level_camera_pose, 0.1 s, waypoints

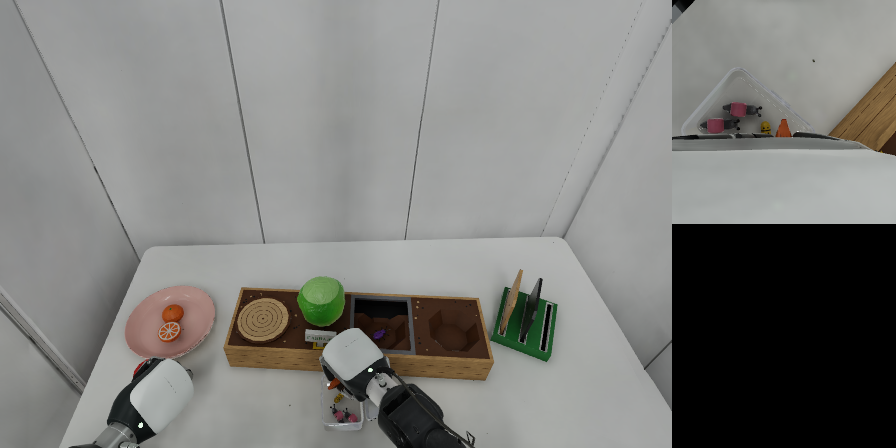R -7 777 385, -35 93 -7, -65 -19 73, 13, tips -57 135 171, -52 171 165, -41 122 106, -58 127 97, -85 124 93. L -334 725 349, -53 65 54, 71 0 70, 76, tips -4 104 190, -5 201 181, 5 124 115, 24 129 113, 45 130 116. Camera 834, -1 68 74, 100 1 0
R498694346465593493435481573013t500500500i500500500m500500500r500500500l500500500 L416681337447565554571500570076t500500500i500500500m500500500r500500500l500500500

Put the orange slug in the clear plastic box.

R498695346465593493435481574002t500499500 L416681338446564554571500570082t500501500i500499500
